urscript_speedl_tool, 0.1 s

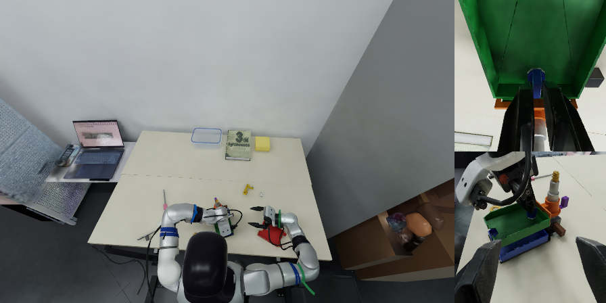R 94 877 303, -94 26 20, 21 -1 98, 60. L -53 940 328, -7 95 29, -96 1 -28, 6. Camera 1021, -2 79 62, 100 2 0

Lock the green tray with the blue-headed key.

speedl(in_tool([0.000, 0.000, 0.000, 0.00, 0.00, 0.00]), a=5) # right
rq_move(67) # right
speedl(in_tool([0.003, 0.007, 0.009, 0.10, -0.01, 0.47]), a=5) # left
rq_move(255) # left
